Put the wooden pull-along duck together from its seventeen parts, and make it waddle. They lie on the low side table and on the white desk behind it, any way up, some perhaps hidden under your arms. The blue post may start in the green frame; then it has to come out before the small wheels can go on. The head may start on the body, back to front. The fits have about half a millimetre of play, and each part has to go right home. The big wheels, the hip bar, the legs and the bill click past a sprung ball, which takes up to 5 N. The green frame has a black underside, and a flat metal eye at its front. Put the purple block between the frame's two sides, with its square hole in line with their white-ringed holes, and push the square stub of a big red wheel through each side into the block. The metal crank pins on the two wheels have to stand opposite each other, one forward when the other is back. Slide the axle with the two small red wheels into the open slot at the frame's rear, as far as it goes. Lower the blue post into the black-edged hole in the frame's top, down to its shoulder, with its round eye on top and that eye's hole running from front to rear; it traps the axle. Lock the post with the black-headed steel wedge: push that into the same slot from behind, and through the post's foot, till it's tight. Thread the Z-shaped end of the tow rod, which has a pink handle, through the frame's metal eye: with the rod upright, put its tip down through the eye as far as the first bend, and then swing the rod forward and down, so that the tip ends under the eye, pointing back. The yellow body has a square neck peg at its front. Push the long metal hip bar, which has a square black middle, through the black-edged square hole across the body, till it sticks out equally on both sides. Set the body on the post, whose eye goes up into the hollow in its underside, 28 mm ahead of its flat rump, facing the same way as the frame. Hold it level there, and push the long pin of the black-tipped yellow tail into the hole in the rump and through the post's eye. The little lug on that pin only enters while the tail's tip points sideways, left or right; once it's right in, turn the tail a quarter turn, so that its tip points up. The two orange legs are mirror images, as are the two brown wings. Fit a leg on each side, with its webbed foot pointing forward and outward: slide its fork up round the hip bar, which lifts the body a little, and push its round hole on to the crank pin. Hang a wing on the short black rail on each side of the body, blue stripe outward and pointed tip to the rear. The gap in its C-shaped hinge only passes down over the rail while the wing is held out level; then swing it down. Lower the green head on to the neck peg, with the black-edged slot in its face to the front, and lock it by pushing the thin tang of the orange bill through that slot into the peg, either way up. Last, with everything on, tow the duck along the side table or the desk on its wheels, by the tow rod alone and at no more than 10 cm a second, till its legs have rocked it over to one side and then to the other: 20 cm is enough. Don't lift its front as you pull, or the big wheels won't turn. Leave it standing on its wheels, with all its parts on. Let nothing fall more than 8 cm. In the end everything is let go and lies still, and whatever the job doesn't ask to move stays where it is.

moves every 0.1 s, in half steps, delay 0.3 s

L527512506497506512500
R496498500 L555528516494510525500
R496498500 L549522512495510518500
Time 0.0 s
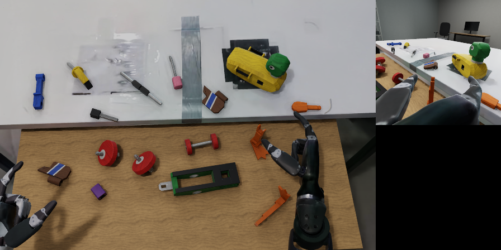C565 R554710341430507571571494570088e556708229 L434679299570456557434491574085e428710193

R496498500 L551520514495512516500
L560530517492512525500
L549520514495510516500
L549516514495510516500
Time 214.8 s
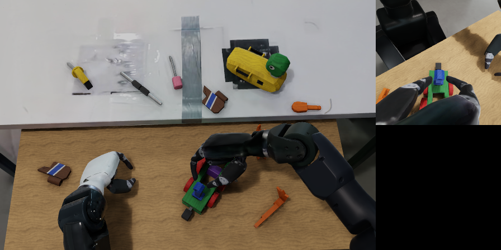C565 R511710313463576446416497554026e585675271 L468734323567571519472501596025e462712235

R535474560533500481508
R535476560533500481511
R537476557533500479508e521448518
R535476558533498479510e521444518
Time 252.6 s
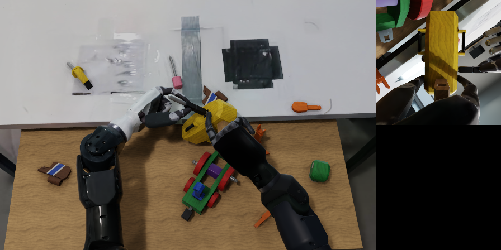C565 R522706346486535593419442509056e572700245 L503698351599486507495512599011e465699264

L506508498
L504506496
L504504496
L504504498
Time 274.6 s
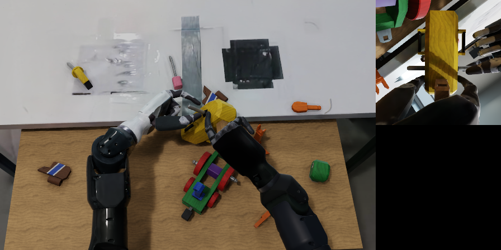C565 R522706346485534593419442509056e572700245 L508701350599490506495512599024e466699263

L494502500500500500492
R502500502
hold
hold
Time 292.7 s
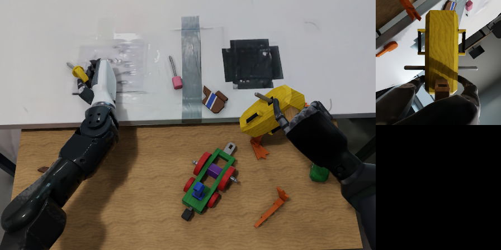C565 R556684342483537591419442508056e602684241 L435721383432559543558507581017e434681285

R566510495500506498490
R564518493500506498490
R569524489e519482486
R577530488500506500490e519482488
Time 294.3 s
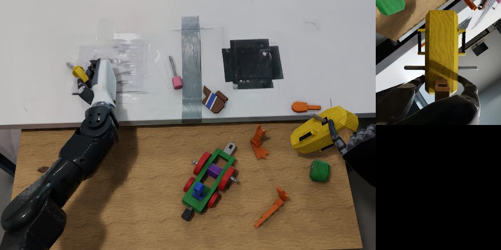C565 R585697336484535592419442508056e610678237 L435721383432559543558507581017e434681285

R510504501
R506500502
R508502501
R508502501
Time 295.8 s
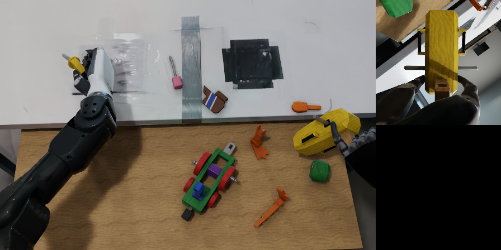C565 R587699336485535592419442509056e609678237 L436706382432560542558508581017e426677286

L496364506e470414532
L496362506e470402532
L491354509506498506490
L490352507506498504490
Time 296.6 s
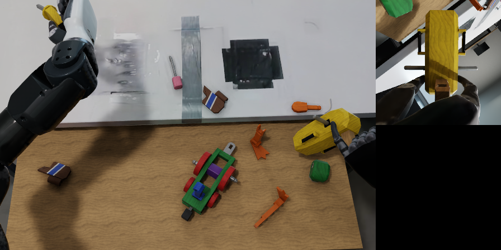C565 R587699336485535592419442509056e609678237 L435662383432561542558509581017e417653294

L496494498
L496498498
L496500500
hold
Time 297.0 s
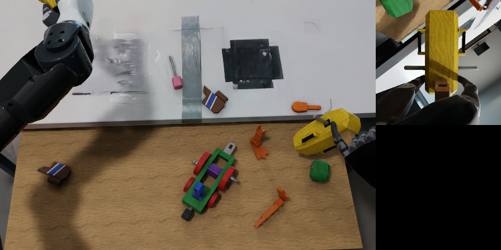C565 R587699336485535592419442509056e609678237 L436652383433560544558507581017e416645296

hold
R484500497490500499490 L483524493495498488490
R467498494480500500490 L469550488490498479490
R459494489478498500490 L459558487490498477490
R457496487476496500490 L453566486488498477490e448504476
R457496489474496500490 L451568484488498477490e446498474
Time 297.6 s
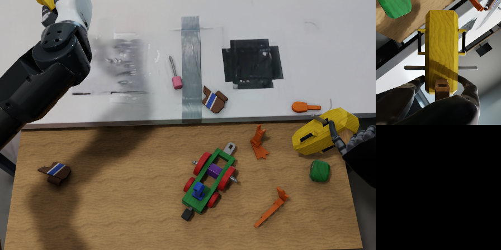C565 R585699337487539591419443513056e610678236 L435654382435563542558506581017e414646295

R457494491478496498490e526464504 L447556486491496483490
R455492491476496498490e527458510 L447556484490496479490
R453492492474494496490 L452564482488496473490
R457490493480494498490 L454556481490496477490e462506473
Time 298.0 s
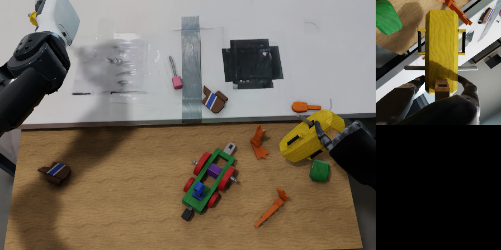C565 R577698335486554583419445523056e613675234 L427666380447576536559503581017e406648291

R451488494476496498490 L452552476492494475490e453504467
R443494492468496496490e515452537 L449548468492494471490
R433488493468494496490e514444549 L441552462491492467490
R434484497470494496490 L439556463491490465490
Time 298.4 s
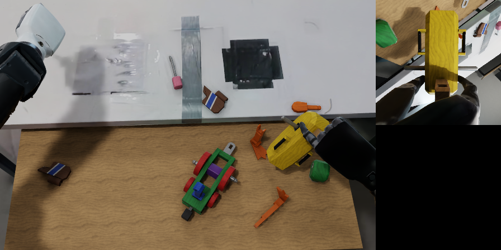C565 R570698334486568572419450531056e616669237 L421676377461587530558497581017e399650285

R458482503484496497490 L456540473494492478490
R456484499482494497490 L462534471496492478490
R447494494470496498490e494460553 L469532466498494468490
R431490493466494499490e487456565 L463532459497490464490
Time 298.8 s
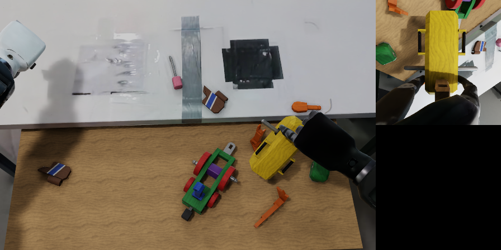C565 R559697333486583555419459542056e617662244 L413685371481595525554489584017e391653278

R432482499470494496490 L456532455497488466490
R436480507470496496490 L462528455497488464490e460510445
R432484505468496498490 L464528455497488464490e462508445
R432486503468496498490 L467522456497488466490
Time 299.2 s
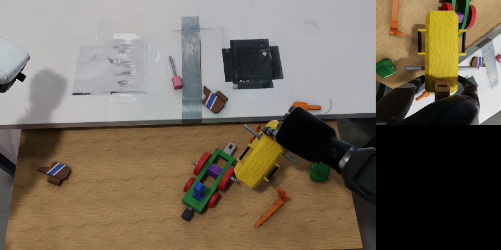C565 R550698330486593534418470549056e615658252 L408689365501597523546479586017e385656270

R434488503468496496490e455468570 L473516456497488466490
R432488503468496496490e451466570 L481514457499488466490
R434488503470496496490 L483514457499488466490
R434486505470498498490 L490516455497490464490
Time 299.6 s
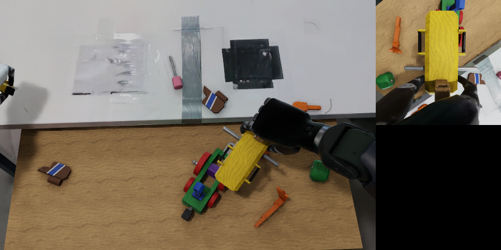C565 R538696329487599510418484554056e609654264 L404692357525594522533470589017e378658261

R434490501468498498490 L496516454495490464490
R458494505480498498490 L501514456493490464490
R481496508 L505514456493490464490
R496500504 L505510458495488464490
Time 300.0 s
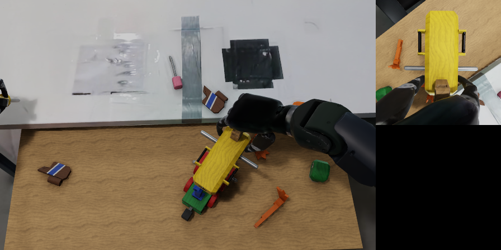C565 R526695328488598486417498556056e600650275 L403693350547585524518464591017e375661252

L507512457493488464490
L513514455491490465490
L517514457491490465490
L521516456489490465490
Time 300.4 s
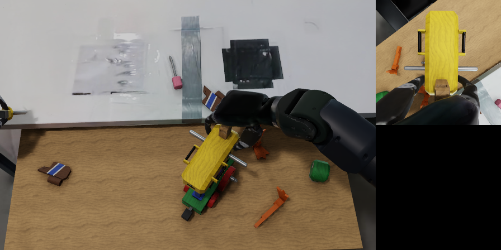C565 R522694329488597480417501555056e595649279 L405693342566570526502464593017e373664244

Re502488502 L523518456489490465490
Re504488502 L525518458489490465490
L525516458487490463490
R500496502 L525516460487492467490
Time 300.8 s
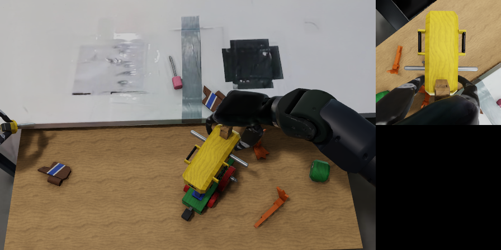C565 R522695329489597479417502555056e595649279 L409694335580554527488471595017e372668236

L521516466488492473490
L518514473490492479490
L511510483495496486490
L507506485495496488490
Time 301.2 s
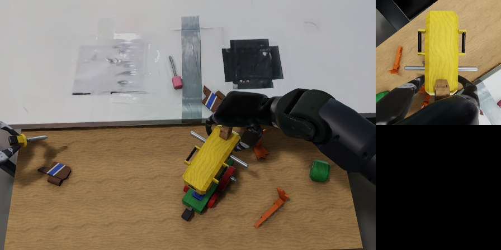C565 R522695329489597479417502555056e595648280 L414695328589536528477482596017e373672230

L507504487495496488490
L509506485495496488490
L509506487495496488490
L509506487495496486490
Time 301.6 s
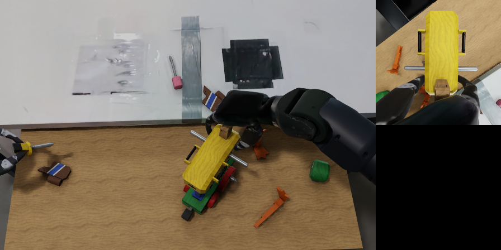C565 R522694329489597480417502555056e595648280 L416696324591528529473489596017e374675226

L509506487497496488490
L503506492497496492490e495496490
Re502490502 L502504496e494490496
Re502490502 L500504498
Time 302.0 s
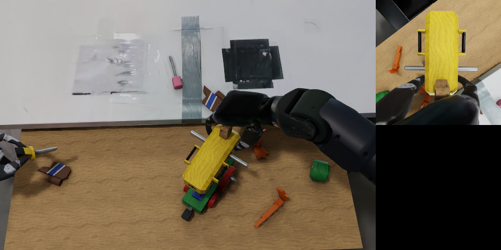C565 R522694329489597480417502555056e595648280 L418697322593522530471494595017e375676224

hold
hold
hold
hold
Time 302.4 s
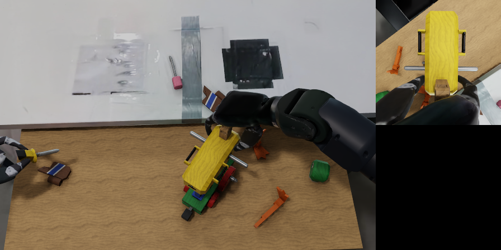C565 R522695329489597479416502555056e595647280 L418698321593520531469497595017e374676223

L511502485495496486490
L524506470488492473490
L531514460483492467490
L533520455479492467490e505510463
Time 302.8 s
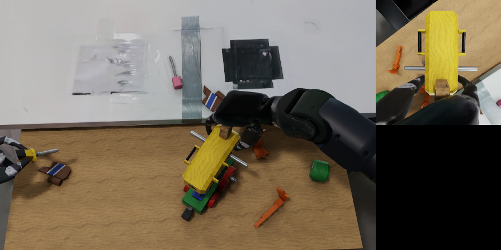C565 R522694329489597480417502555056e595647280 L418697321593518532468497595017e375676223

L531518458479490467490e501502466
L531520458480492469490
L531520456480492469490
L533518457479490467490
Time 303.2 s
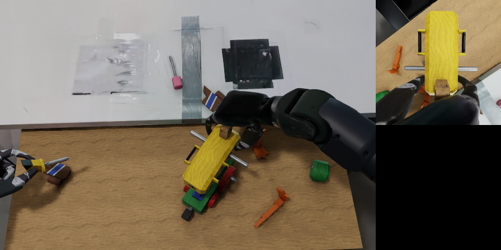C565 R522694329489597480417502555056e595647280 L424697315593500536464514592017e376679217

L535516457479490465490e500496470
L535514457479490467490e494488476
L535516455478494472490
L533512459480492469490
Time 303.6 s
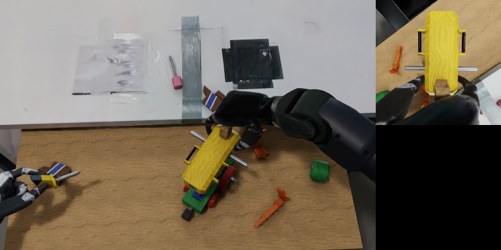C565 R522694329489597480417502555056e595647280 L430700308589485543464534587017e378681211

L535512461479490467490
L537512459479490467490e506502475
L541512459477492468490e502498480
Re502488502 L541512461478492470490
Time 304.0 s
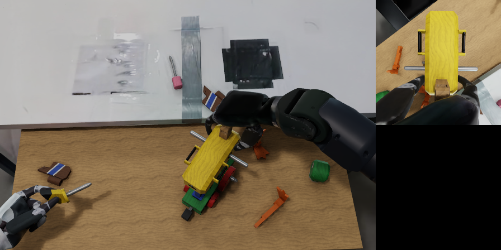C565 R522694329489597480417502555056e595646280 L436701301581473552468553578017e378680206

Re502488502 L539510465480490469490
L541508465479488467490
L543508465477488468490e526520472
L544508467477488468490e526520474
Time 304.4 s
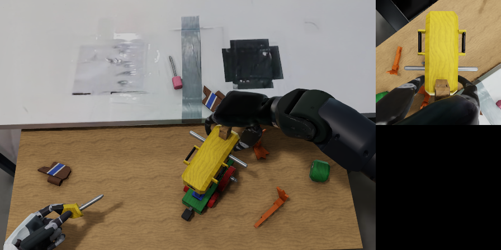C565 R522695329488597479417502555056e595646280 L443704294571465562476570567017e380682201

L548510470478488470490
L550510472478488470490
L554510474478486470490
L556510478478484472490
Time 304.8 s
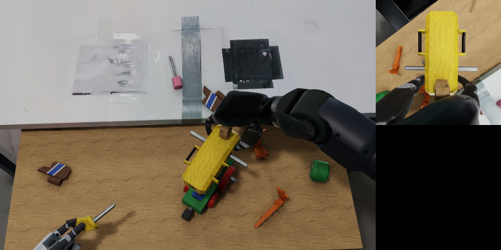C565 R522694329489597479417502555056e595645280 L450706288557463573487584553016e386686196

L567514483478484472490
L575516488476482472490
L582518496476482476490
L585514504480484477490
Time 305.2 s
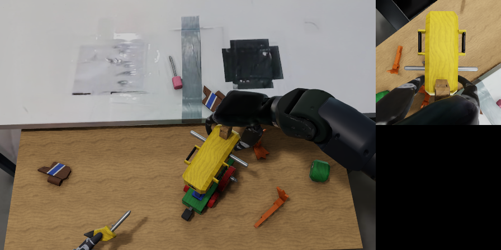C565 R522694329489597480417502555056e595645280 L459709283543466584498592538016e396694191

L577508508485488481490
L573504510487490487490
L565500511489492491490
L559498511491492491490
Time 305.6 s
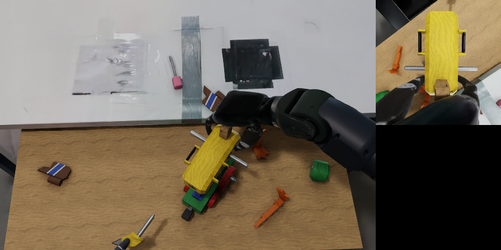C565 R522694329489597480417502555056e595645280 L473714281529477593507597522016e413703188

L547496510493494492490
L541496509494496494490
Re502488502 L529496508e548508502
R500508500e502492502 L517494507e532504498
